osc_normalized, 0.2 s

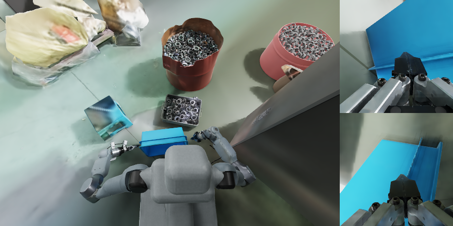R 328 -143 170, 6 45 -89, -94 -28 -20, 0. L 279 341 158, 34 -80 -50, -10 -56 82, 0. Camera -2 55 1550, 40 0 -92, -2 -100 0

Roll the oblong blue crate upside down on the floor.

[0.024, 0.031, -0.086, 0.044, 0.193, -0.027, 1.00, 0.017, -0.042, -0.078, 0.010, 0.030, -0.049, 1.00]
